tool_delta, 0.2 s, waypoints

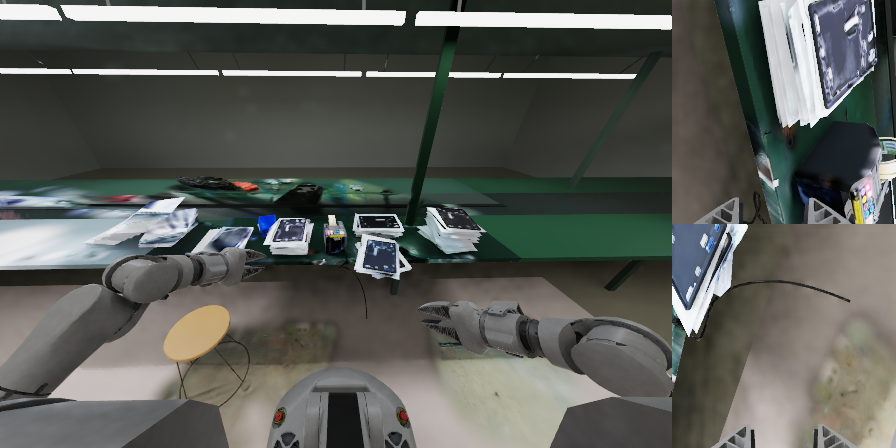R 259 505 345, -37 68 63, 34 73 -59, 29. L -259 444 506, 26 57 78, 19 -82 54, 29. Base. Camera 672, 0 50 87, 100 0 0

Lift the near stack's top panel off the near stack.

R500500500500500500501 L500500500500500500501 B510500500
